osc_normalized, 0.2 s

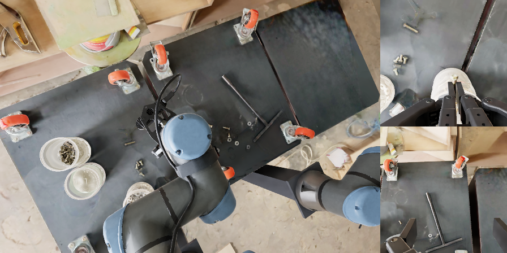R 370 -339 561, 50 2 -86, -1 -100 -3, 88. L 430 146 198, -1 0 -100, 33 -94 0, 5. Camera 456 212 829, -3 -23 -97, -43 -87 22

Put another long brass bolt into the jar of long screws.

[0.000, 0.000, 0.000, 0.000, 0.000, 0.000, -1.00, -0.302, -0.132, -0.083, 0.000, 0.002, 0.080, 1.00]
